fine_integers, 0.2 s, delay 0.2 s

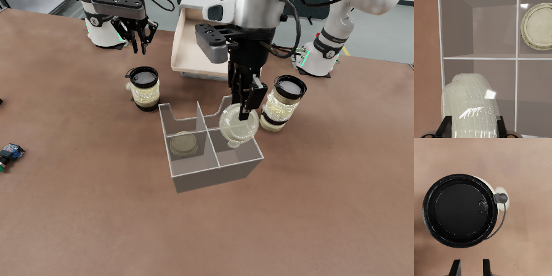R 340 -234 195, 0 0 -100, 0 -100 0, 24. L 603 82 241, 22 8 -97, -91 -33 -23, 46. Camera 932 5 567, -59 2 -81, -9 99 9
34034,-23420,19465,31384,49,49,2439,60318,8158,24054,-24116,16892,-2005,4560

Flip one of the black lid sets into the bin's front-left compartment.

39026,-25920,15188,31469,298,55,2371,61256,8207,15965,-24311,16894,-1855,705
